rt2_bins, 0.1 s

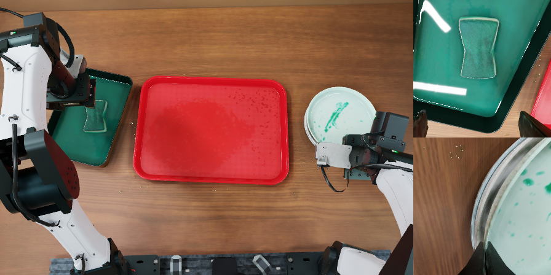R 271 -315 57, 37 -2 -93, 93 -5 37, 3. L 376 338 145, -2 0 -100, 4 -100 0, 71. Camera 32 30 898, 32 0 -95, -1 -100 -1

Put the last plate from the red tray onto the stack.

0 128 128 128 128 128 128 255 128 128 128 128 128 128 57
